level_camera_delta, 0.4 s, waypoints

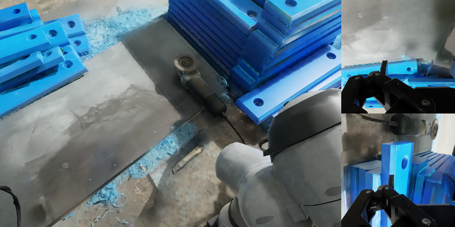R 365 750 511, -51 52 69, -35 -85 38, 70. L -460 572 223, -23 89 40, -87 -1 -49, 88. Camera 937, 0 83 56, 100 0 0

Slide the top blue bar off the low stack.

R513508495499505506501
